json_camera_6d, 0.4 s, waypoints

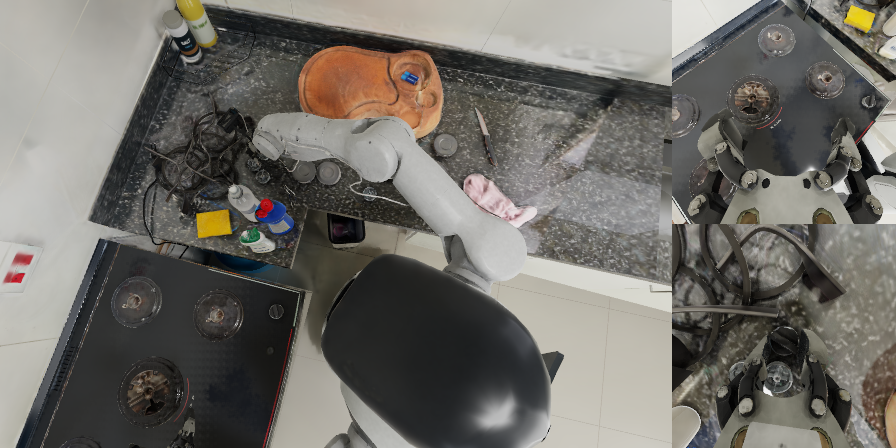R -263 -256 1068, -46 -14 88, 57 -80 17, 39. L -386 452 755, -43 -55 71, 83 -55 8, 120. Camera 1010, 0 -20 -98
{"right": {"position": [-0.263, -0.256, 1.068], "rotation": [-0.679, -0.578, -0.453, 0.571, -0.803, 0.170], "gripper": 0.039}, "left": {"position": [-0.386, 0.452, 0.755], "rotation": [-0.351, -0.627, -0.695, 0.830, -0.552, 0.079], "gripper": 0.120}}

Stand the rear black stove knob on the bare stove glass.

{"right": {"position": [-0.255, -0.257, 1.021], "rotation": [-0.682, -0.574, -0.453, 0.566, -0.807, 0.171], "gripper": 0.026}, "left": {"position": [-0.386, 0.452, 0.755], "rotation": [-0.351, -0.627, -0.695, 0.830, -0.552, 0.079], "gripper": 0.120}}
